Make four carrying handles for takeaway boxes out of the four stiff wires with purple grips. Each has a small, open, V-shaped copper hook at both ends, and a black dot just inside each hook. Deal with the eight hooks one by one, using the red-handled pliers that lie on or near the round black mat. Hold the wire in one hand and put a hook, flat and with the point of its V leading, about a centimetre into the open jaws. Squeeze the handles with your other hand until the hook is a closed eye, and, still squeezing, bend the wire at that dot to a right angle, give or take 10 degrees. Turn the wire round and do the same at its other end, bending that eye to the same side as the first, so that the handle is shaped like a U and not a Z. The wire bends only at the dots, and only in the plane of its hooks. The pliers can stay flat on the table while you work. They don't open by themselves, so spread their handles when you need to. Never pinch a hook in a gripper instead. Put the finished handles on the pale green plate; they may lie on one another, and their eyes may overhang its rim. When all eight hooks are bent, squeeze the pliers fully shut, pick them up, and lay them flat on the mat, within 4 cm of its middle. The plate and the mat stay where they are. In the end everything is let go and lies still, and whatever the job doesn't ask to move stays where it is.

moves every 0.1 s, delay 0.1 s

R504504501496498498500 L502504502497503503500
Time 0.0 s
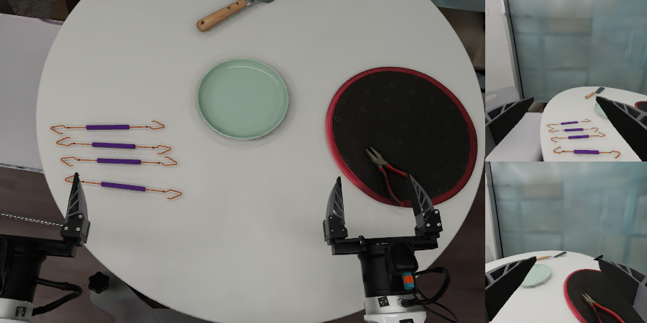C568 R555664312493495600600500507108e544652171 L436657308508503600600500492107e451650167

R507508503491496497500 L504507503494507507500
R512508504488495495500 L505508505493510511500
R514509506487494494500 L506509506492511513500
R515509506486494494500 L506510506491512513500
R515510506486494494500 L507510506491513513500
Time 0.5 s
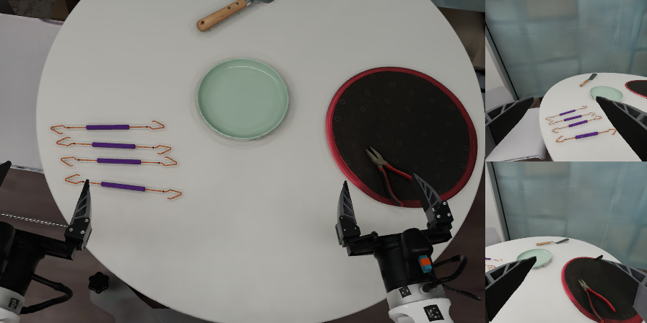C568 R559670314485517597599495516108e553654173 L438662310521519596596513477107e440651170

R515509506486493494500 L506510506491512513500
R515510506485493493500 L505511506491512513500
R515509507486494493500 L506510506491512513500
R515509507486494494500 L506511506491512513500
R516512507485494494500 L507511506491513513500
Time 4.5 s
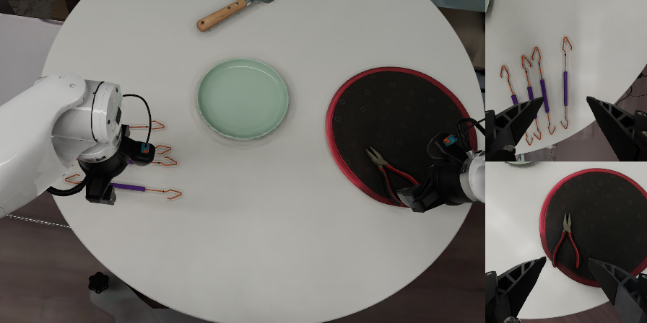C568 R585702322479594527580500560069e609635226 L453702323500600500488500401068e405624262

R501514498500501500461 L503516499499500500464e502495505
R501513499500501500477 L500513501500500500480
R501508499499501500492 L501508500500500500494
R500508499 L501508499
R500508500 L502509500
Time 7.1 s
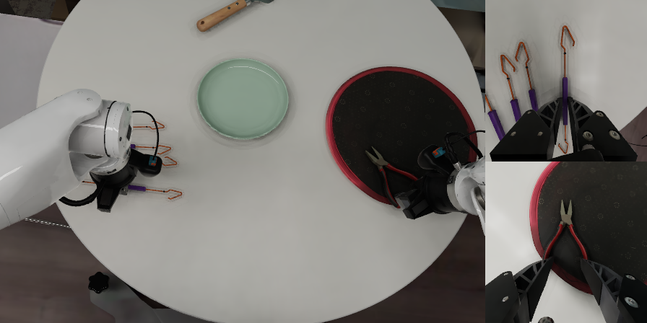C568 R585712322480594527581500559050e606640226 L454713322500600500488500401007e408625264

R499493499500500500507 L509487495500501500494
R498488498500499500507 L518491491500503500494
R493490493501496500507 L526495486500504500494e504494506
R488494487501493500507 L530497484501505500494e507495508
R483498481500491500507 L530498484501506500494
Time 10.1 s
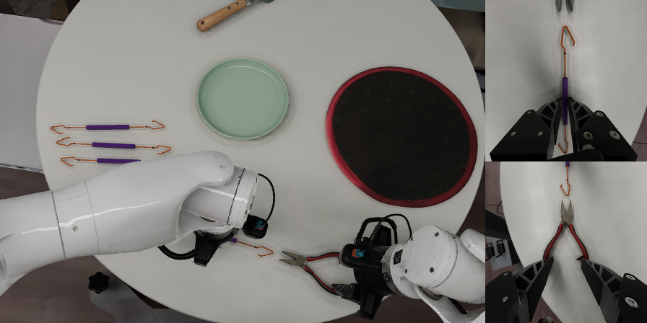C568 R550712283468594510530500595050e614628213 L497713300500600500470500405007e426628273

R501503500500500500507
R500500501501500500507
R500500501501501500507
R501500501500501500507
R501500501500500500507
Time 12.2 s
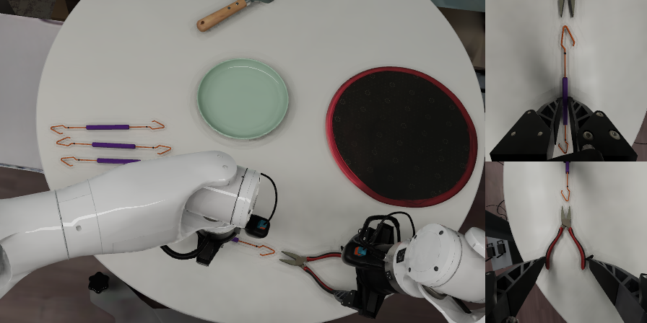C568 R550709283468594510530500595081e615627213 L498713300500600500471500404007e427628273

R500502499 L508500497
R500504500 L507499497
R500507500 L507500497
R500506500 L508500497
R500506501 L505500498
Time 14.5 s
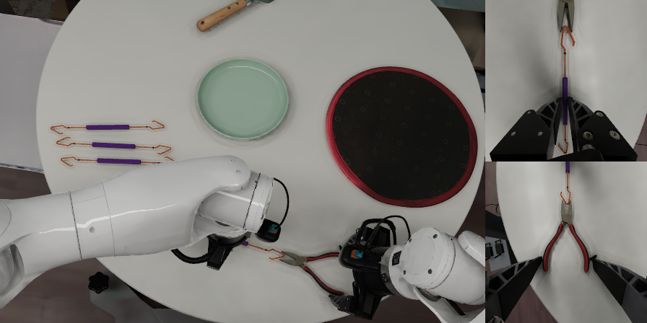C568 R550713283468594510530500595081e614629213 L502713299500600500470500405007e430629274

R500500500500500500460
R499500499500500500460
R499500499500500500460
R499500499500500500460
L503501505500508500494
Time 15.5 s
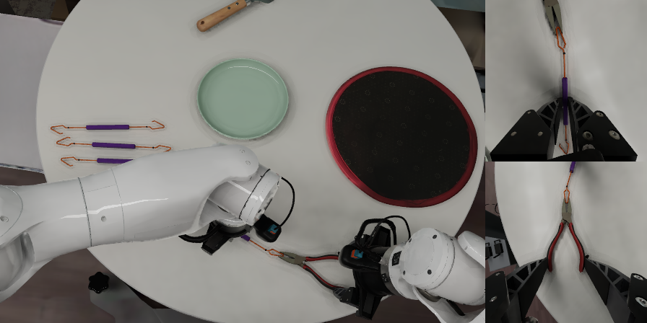C568 R551713283468594511530499595062e614629213 L504713304500600500443500418007e434625277

L509500510500519501494
L510501509501519501494
L511501508501519500494
L512500508500519500494
L512500507500518500494e517489506
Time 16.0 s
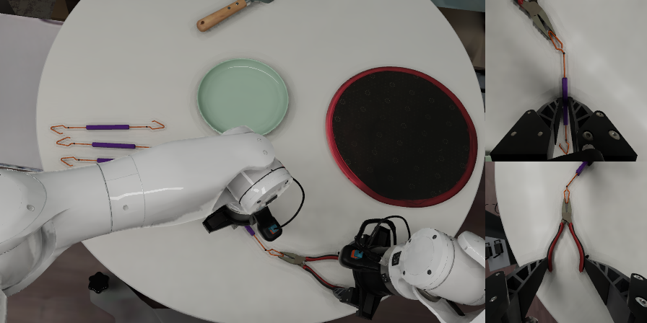C568 R551713283468594511530499595062e614629213 L508713309500600500418500443007e440622279

L513501507501518500494e517490505
L513501506501519500494
L514500505501519500494
L514500504500519500494
L514501503500519501494
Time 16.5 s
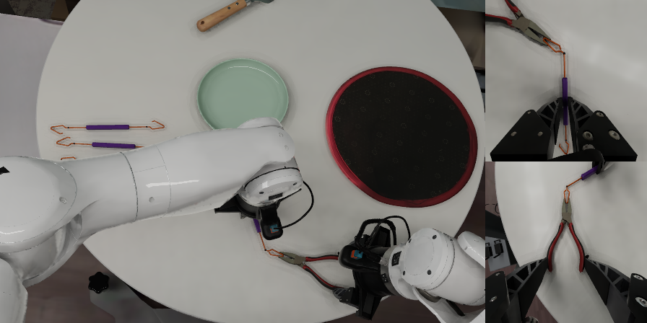C568 R551713283468594511530499595062e614629213 L514713312500600500403500476007e448619281

L514501502501519500494
L515500501501519500494
L513500500500517500494
L511501499500514500494
L510501499501511500494
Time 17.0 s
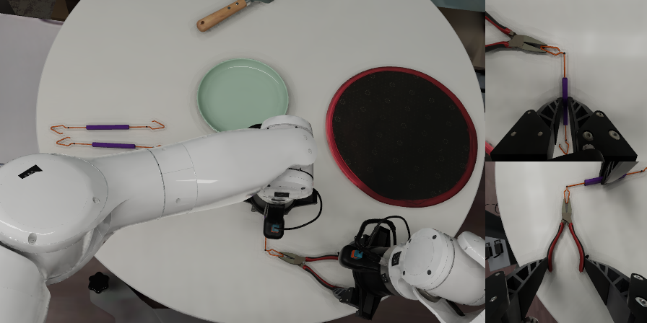C568 R551713283468594511530499595062e614629213 L521713312500600499400500509007e455617282

L506500499501506500494
L506500499500506500494
L508501498500509500494
L509501498500511500494
L508500498500509500494
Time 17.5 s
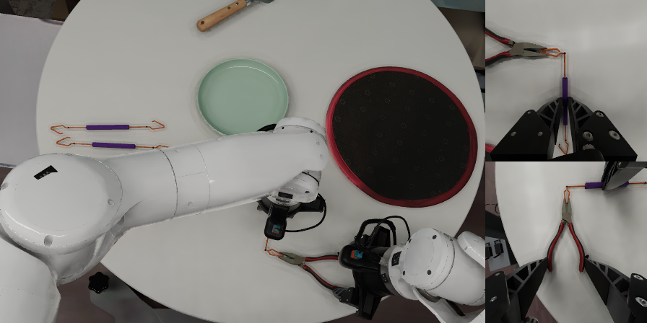C568 R551713283468594511530499595062e614629213 L524713312500600500403500525007e458616281

L504500499500504500494
L502500500
hold
hold
hold
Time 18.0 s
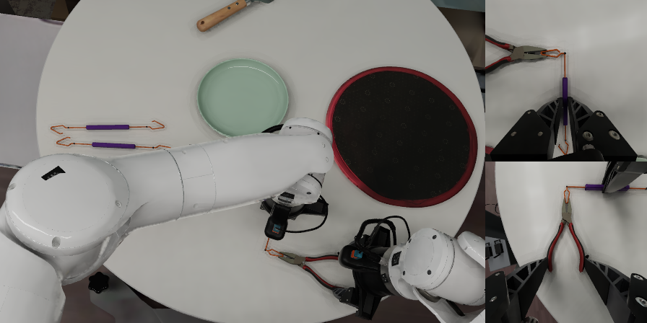C568 R551713283468594511530499595062e614629213 L525713312499600500405500531007e460616281

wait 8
R500500500500500500514
R500499500500500500512
R501496500500500500509 L499498501
R503493502 L498495501
R503490502 L496490502
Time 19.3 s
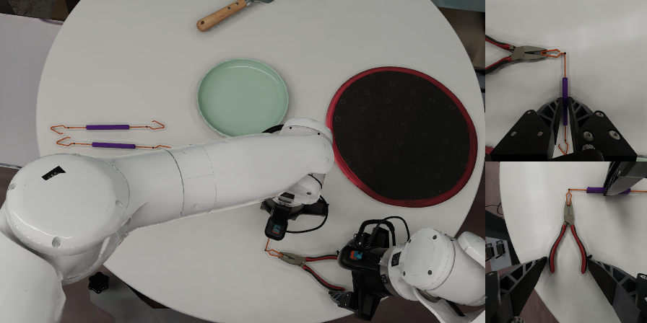C568 R550712283467594510530500595072e614629213 L525713311500600499405500531007e459616281

R502488502 L495486504
R503493502 L497490504
R503498502 L499496503
R502500502 L499499502
R502500502 L499498502
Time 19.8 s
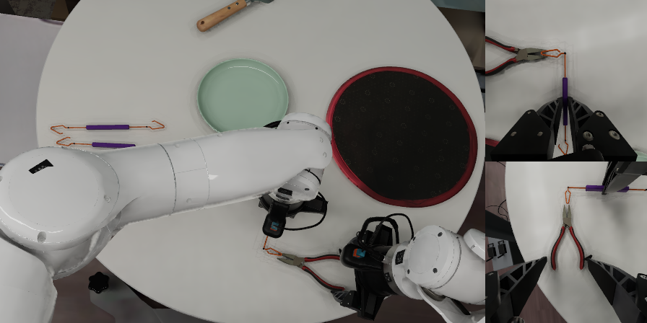C568 R550709283467594510530500595072e615627213 L524710312500600499405500531007e458614282

R503500502 L499498502
R503500502 L499499502
R502500502 L499499502
R502500501
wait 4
R500500500500500500460 L493500496500508500494
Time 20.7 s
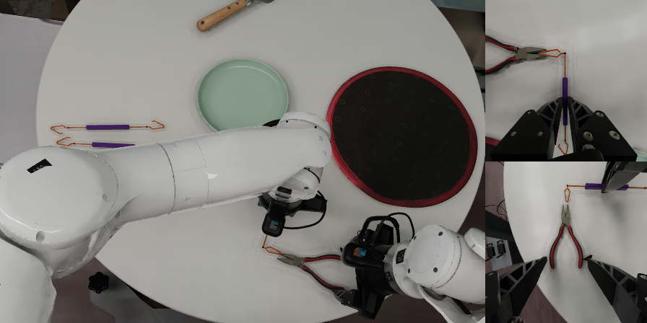C568 R550709283468594510530500595072e615627213 L524709312500600500405500531007e457614282

R500500500500500500460 L485500493500516500494
R500500500500500500464 L481501492500519500494
R500500500500500500483 L481501492500519500494
R500500500500500500494 L482500492500518500494
L482500492500518500494
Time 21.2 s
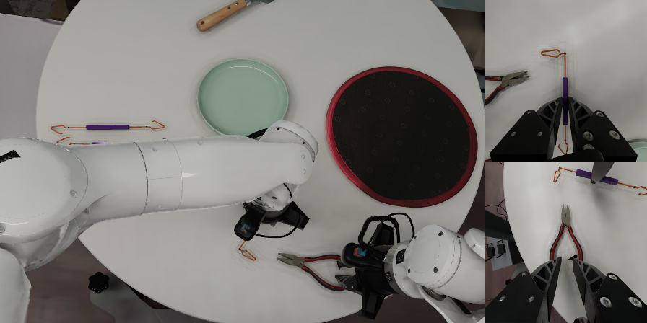C568 R550709283468594510530500595024e615627213 L517709309500600500418500557007e449611283

L483501493500518500494
L483501492499518501494e489486502
L484500492499519501494e492482503
L484500495501519501494
L484501494500518500494
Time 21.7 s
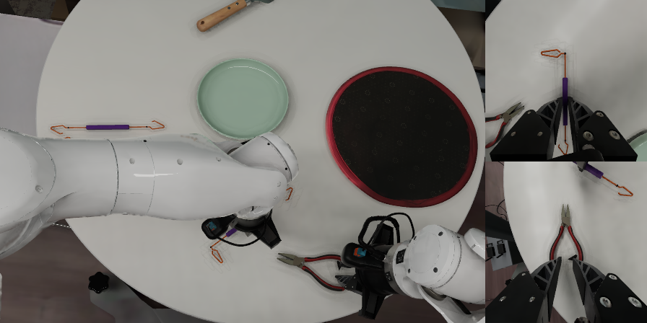C568 R550709283468594510530500595023e615627213 L509709305500600500443500582007e443606284

L485501493499518500494e494484502
L486502494500518501494e501478503
L486503496501519502494
L489505493500519501494
R499501500 L490505494500519500494e511477502
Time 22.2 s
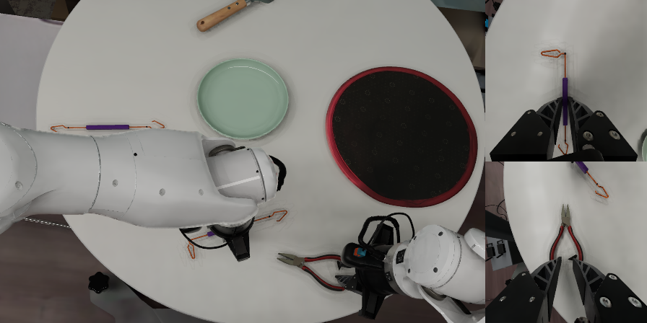C568 R550709283468594510530500595023e615627213 L503710302500600501474500597007e441599285

R499502501500499500500 L490505495499519501494e516474502
R499502501500498500500 L488504497500519502494
L493503498500511501494
R499503500 L494503497500510501494
R499506500 L496503497500515501494e514488500
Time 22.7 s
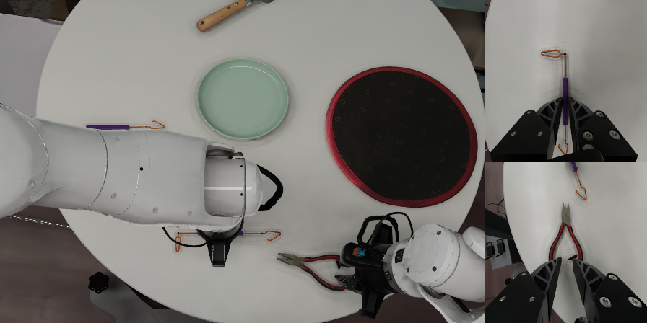C568 R550710283468594510529500596023e615627214 L499712301501600500502500600007e445591285

R499505500 L496503497500512501494e513489500
R499505500 L496501499501511501494
R499506501 L496501497500513501494
R499506500 L497501498500512501494
R499503500 L498501498500506501494
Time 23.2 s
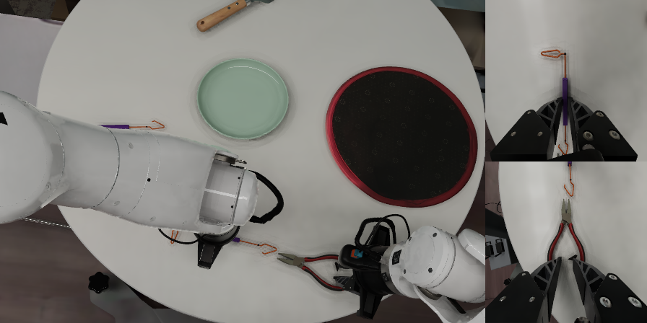C568 R550713283468594510529500596023e614629214 L498713300501600500525499597007e449587285

L499500498
hold
hold
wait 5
R500500500500500500530
R500500500500500500530
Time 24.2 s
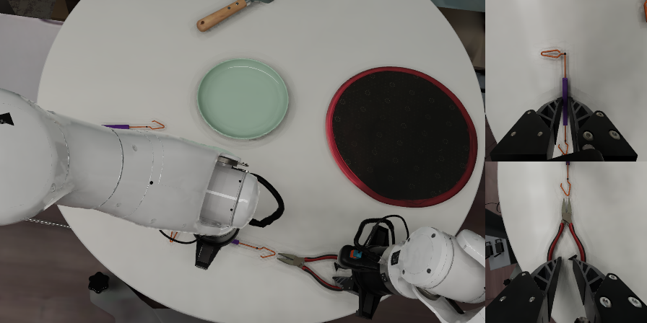C568 R550713283468594510528500596029e614629214 L498713300500600500528500596007e450586285

R500500500500500500517
hold
hold
hold
R500499500500500500494
R500498500500500500494
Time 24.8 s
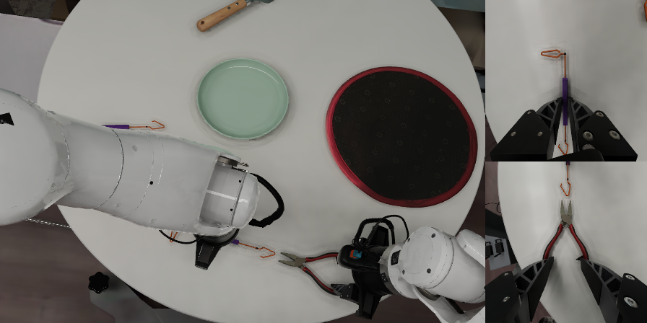C568 R550713283468594510528500596049e614629214 L498713300500600500528500596007e450586285

R500491500
R500483500
R500488500
R500496500
R499500498
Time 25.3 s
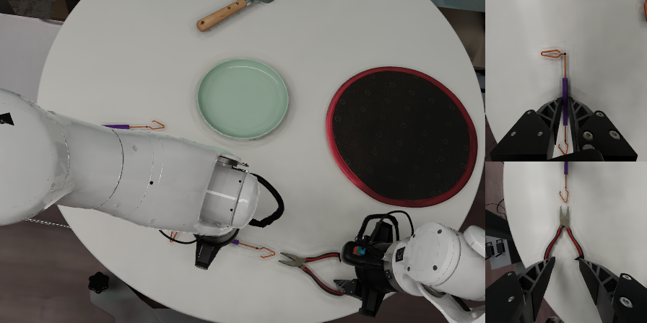C568 R550709284468594510528499596045e615627214 L498713300500600500528500596007e450586285

hold
hold
R500501498499500500540 L504500499
R500501499499500500540 L508500497
R500502500500500500530 L512500497
R500502501500500500511 L512501497
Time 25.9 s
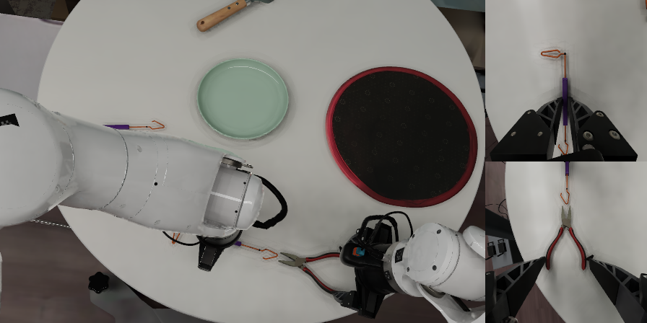C568 R550709283468594510528500596081e615627214 L499713299499600500528500596007e451586285

L508501499
R500504500 L504500500
R501506500 L502500501
R501506500
R500506501
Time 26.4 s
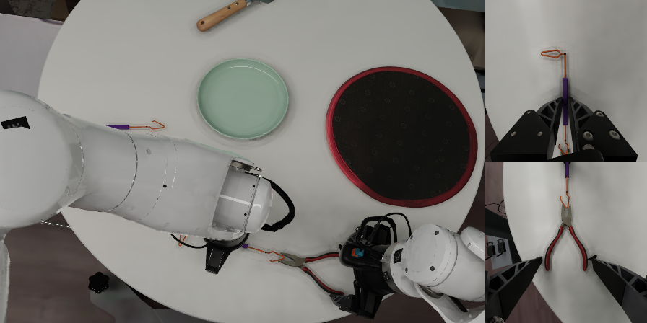C568 R550711283468594509528500596088e614628214 L502713298500600500528500596007e453587285

R500507501
R500506501
R501503501
hold
hold
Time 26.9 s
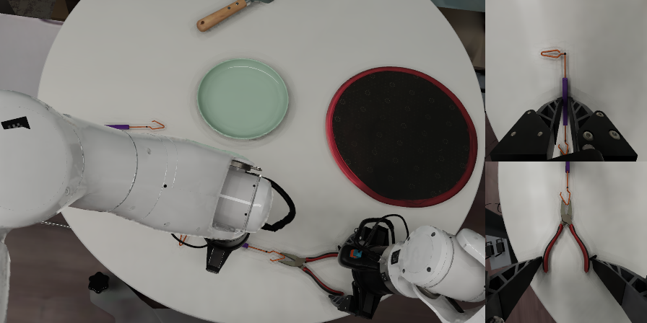C568 R550713283468594509528500596088e614629214 L502713298500600500528500596007e453587285

hold
R500500501500500500460
R500500500500500500460
R500500500500500500460
R499500499500500500460
R499500499500500500460
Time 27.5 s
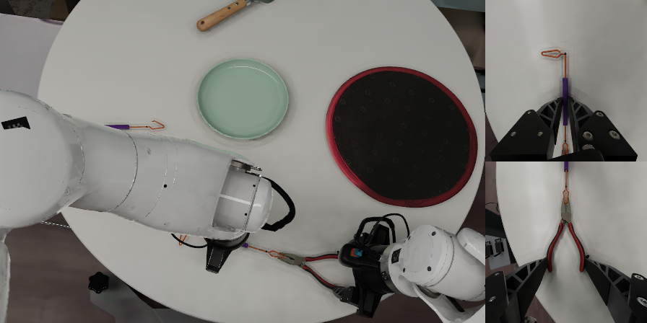C568 R551713284468594510529500596063e614629214 L502713298500600500528500596007e452587285

R499499499500500500460
L499500494500492500494
L498500489500484500494
L498500486499481499494
L499500486499481499494
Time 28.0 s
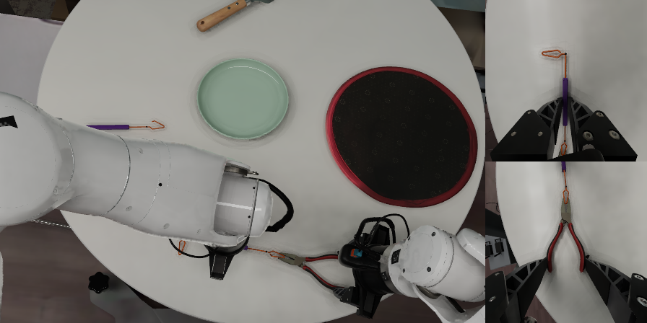C568 R551713283468594510529500596063e614629214 L501713296499600501513499599007e450589285

L500500486499481499494
L501499486500481499494e495502500
L503499486500481499494e501498500
L503499487500483500494
L505499487500483500494
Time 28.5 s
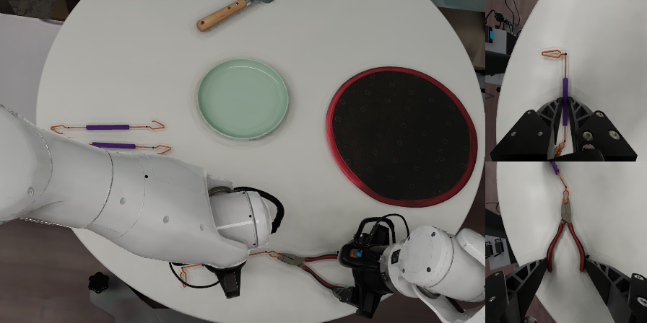C568 R550713283468594510529500596063e614629214 L501713289500600500477500597007e445593285

L506500487500481499494
L507500487500481499494
L507499487500482499494e503503500
L508499488500482500494e504503500
L509499489500482500494
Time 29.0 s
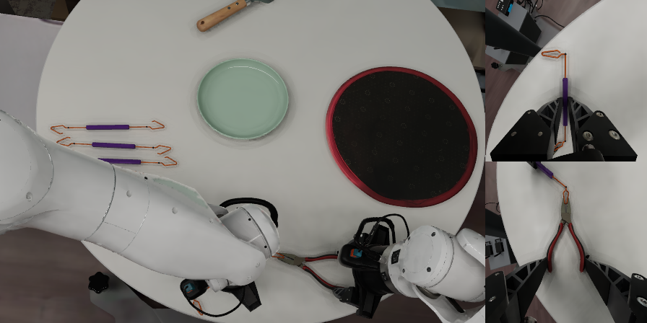C568 R550713283468594510529500596063e614629214 L504713282500600500444499583007e444596285

L510500489500482499494
L510499490500482499494
L511499491499482500494
L512499491499482500494
L508500495500490499494
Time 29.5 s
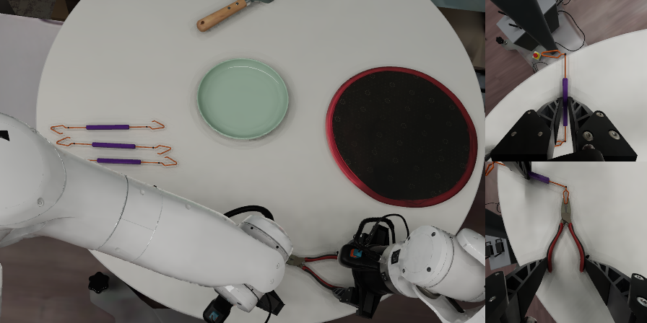C568 R550713283468594510528500596063e614629214 L508713277499600500419500558007e446600285

L508500496500492499494
L509500496500489500494
L509499495500489500494
L509499496500490499494
L509500497500491499494e500511498
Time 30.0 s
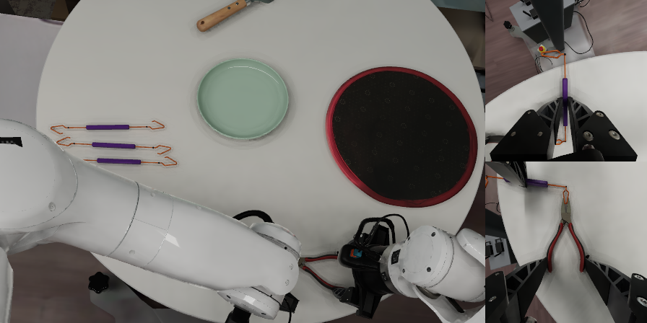C568 R550713283468594510529500596063e614629214 L512713275499600500409499540007e448604285

L509500497500490500494e501512498
L508500497500491499494
L505499498500496499494
L502499499
hold
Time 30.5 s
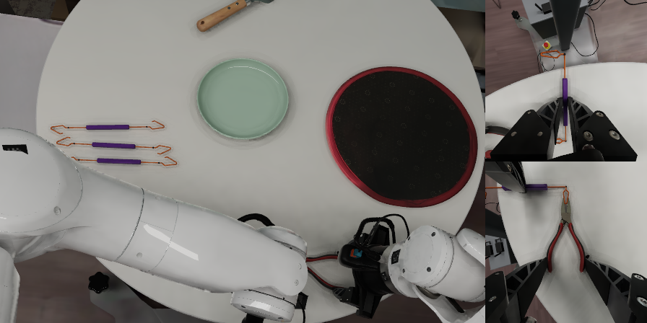C568 R550713283468594510529500596063e614629214 L514713274499600500404499528007e448607284

hold
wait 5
R500500500500500500514 L501500500
R500500500500500500511 L501500501
R500497500500500500507 L499498502
R502494500 L495497503
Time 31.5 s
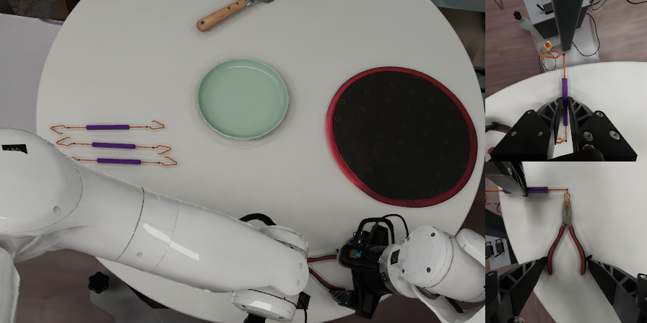C568 R550713283467594509528500596073e614629214 L515712274501600500404501528007e448607284

R503490501 L493492504
R503489501 L491488504
R502493501 L482484507
R502498501 L474481510
R502501500 L479486521501494499494
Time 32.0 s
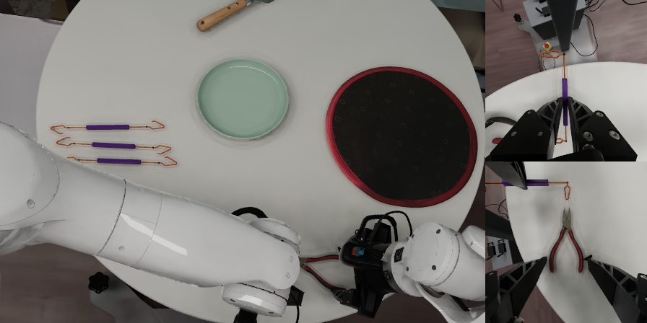C568 R550709283467594510528500596073e615627214 L511706276501600500404501529007e443603285

R503501501 L489493528502489497494
R503501501 L495498533503486495494
R503501501 L497500535503485495494e482508496
R502500500 L498501535502485495494e485510496
L498501534502485495494
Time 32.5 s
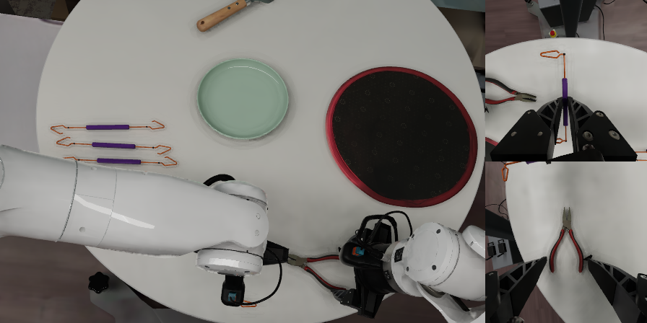C568 R550709283467594509528500596073e615627214 L508703290509600505401508510007e433601283

L498501535503485495494
L499502534502485495494
L498502533502485495494
L498501534503485495494
L498502534502486495494
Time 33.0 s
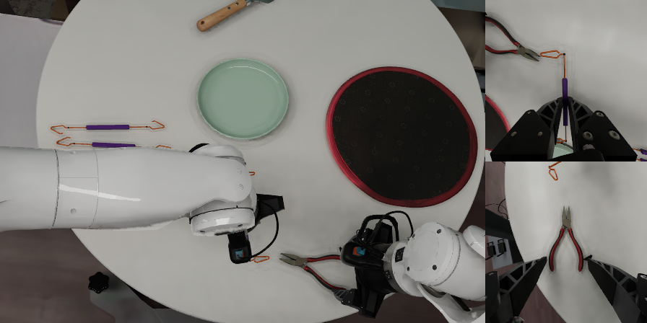C568 R550709283468594509529500596073e615627214 L509703307517598513403519485007e429605282

L498502534502486495494e496514496
L498502534502485495494e497515496
L498502533502485495494
L499502533502485495494
L500502532502486494494
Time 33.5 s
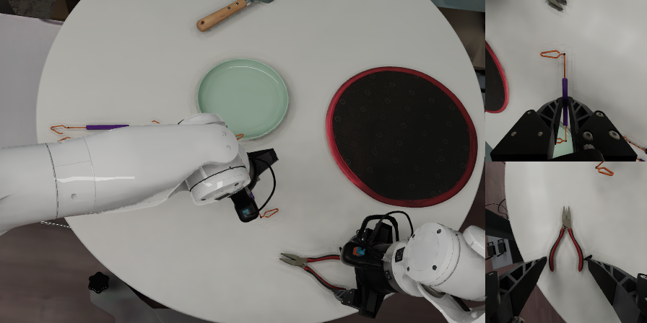C568 R550709283468594510529500596073e615627214 L509703325523595523412530462007e429610281

L500502532502486494494
L499502532502485495494
L500502532502486495494
L500502532502486495494
L500502532502486495494
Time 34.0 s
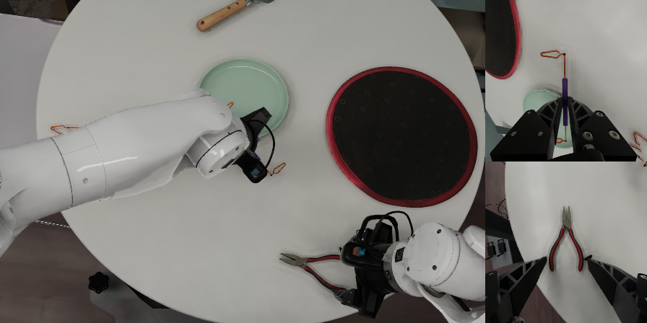C568 R550709283468594510529500596073e615627214 L510703342526591534429541444007e432615280

L501502531502486495494
L501502532502486495494e515515498
L501502532502486494494e518515497
L501503530502486494494
L500503527501487495494
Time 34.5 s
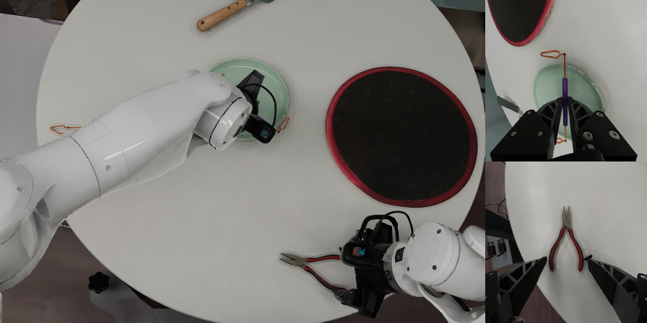C568 R550709283468594510529500596073e615627214 L511702360526586545450551430007e440620280

L501502517500491497494
L500505514501493498494
L500507513501494498494
L499508510500495498494
L500505506500497499494
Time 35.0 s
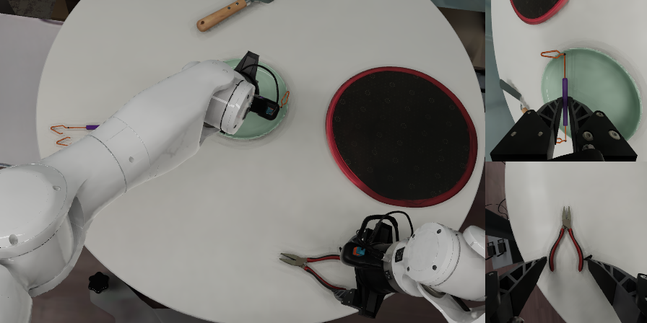C568 R550709283468594510529500596073e615627214 L511703369524583551464556425007e448623280

L499507502
L500509500
L499510499
L499510498
L498510499
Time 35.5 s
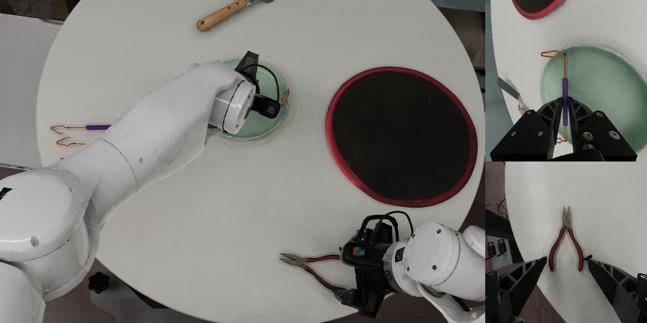C568 R550709283468594510529500596073e615627214 L511706371524583551466556425007e451624279

L498509499
L498505499
L499503499
L499502499
L498502499
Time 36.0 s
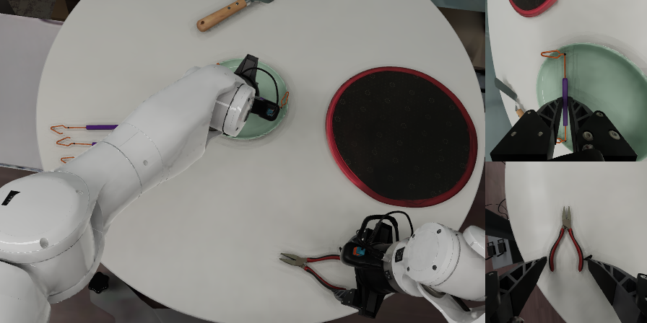C568 R550709283468594510529500596073e615627214 L511708371523583551466556425007e453625278

L498502499
L498502499
L498502499
L498502499
L499501500
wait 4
